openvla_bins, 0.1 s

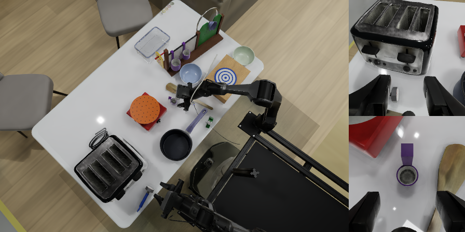R 35 -94 1138, -49 15 86, 13 -96 25, 60. L -60 315 866, -77 -22 60, 47 -83 29, 36. Camera 1154, 0 -25 -97

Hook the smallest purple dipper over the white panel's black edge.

124 129 133 128 127 129 178 128 128 128 128 128 128 105
